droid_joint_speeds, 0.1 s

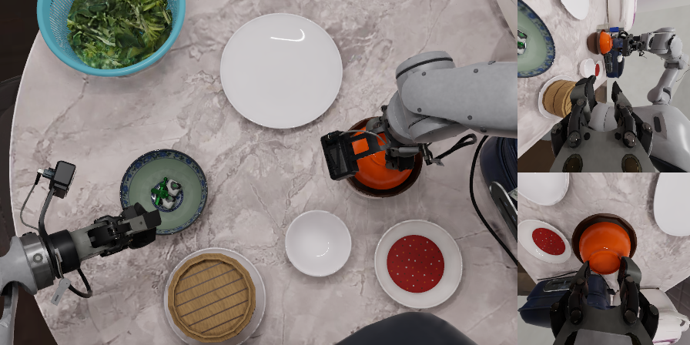R joints 39 -38 -58 -108 -11 -24 48, 368 -289 145, 2 4 -100, 97 -24 1, 52. L joints 44 -47 -44 -80 -35 -5 -69, 419 94 237, -5 -94 -34, -13 -33 93, 26. Camera 225 19 1153, 20 -10 -98, -46 -89 0

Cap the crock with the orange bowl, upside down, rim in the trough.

[-0.03, -0.01, 0.00, 0.01, -0.01, 0.02, -0.02, 0.79, 0.00, 0.00, 0.00, 0.00, 0.00, 0.00, 0.00, 0.79]
